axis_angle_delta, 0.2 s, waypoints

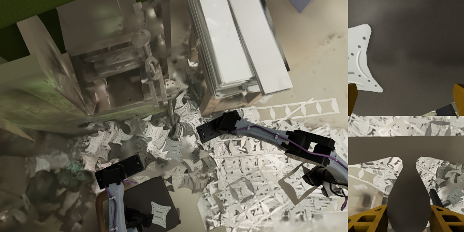R -373 -542 655, 2 4 -100, -17 98 4, 36. L -234 291 437, 6 -4 -100, 64 77 1, 93. Camera -72 17 1759, 19 -8 -98, -41 -91 0

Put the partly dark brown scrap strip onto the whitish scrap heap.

right position: -1.3 -0.5 -0.1; rotation: -0.63 0.39 -0.68 3.1; gripper: 2.2
left position: 0.1 0.0 0.0; rotation: -0.81 -0.56 -0.16 0.8
